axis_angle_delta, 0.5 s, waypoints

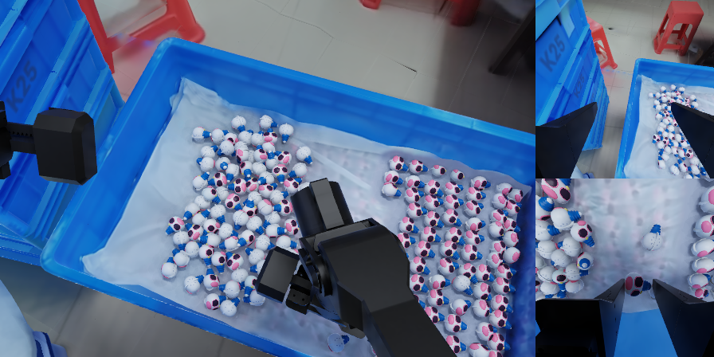R 250 -107 49, -2 0 -100, -23 -97 1, 31. L 358 233 282, 75 1 -66, 1 -100 1, 86. Camera 161 -42 670, 39 7 -92, 17 -99 0

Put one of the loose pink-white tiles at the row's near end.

right position: 13.8 -5.1 0.5; rotation: 0.03 0.00 1.00 8.8; gripper: 2.8
left rotation: -0.06 -0.92 -0.39 0.1
